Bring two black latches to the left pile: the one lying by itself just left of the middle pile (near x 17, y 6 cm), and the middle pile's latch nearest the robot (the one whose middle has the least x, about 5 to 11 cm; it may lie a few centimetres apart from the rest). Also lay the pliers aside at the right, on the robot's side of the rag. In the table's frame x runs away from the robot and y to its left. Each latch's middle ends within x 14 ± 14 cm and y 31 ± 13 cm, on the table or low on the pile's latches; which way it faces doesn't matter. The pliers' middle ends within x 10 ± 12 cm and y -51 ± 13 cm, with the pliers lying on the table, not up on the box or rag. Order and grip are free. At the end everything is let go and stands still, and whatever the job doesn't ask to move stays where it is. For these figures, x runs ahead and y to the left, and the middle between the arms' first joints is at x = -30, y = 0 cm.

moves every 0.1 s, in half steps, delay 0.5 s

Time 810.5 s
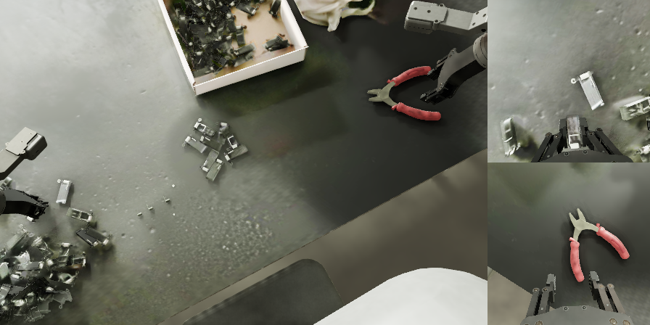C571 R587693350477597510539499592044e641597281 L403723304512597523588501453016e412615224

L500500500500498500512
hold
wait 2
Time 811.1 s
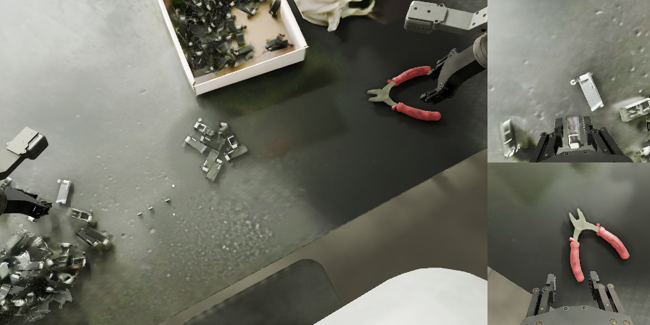C571 R587693350477597510539499592044e641597281 L403723304512597523588501453028e412615224

L500440500
L502412505
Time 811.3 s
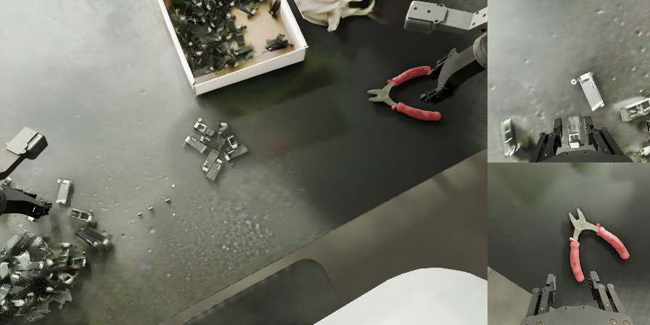C571 R587693350477597510539499592044e641597281 L403723304512597523589501454030e412615224

L509400504
L518396504
L525398503
L516438503
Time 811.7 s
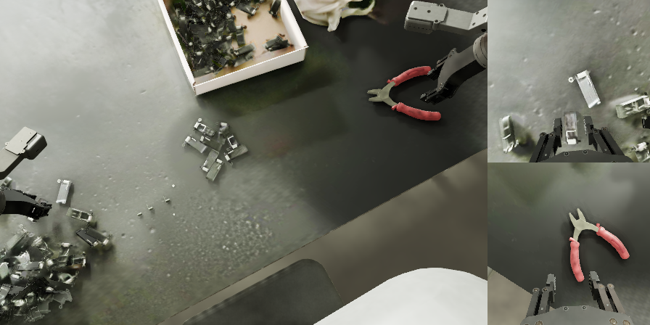C571 R587693350477597510539499592044e641597281 L403720303512597523589500454030e411613223

L505476507
hold
